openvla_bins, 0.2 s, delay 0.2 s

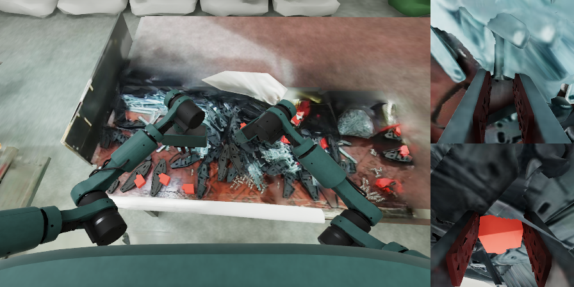R 123 -48 771, -17 12 98, -81 55 -21, 29. L -103 26 758, 0 49 87, 100 6 -3, 15. Base. Head 0 60. Camera 684, 0 -50 -87

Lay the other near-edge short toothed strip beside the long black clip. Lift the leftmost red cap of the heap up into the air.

128 128 128 128 128 128 36 127 127 118 129 128 128 22 128 128 128 128 128
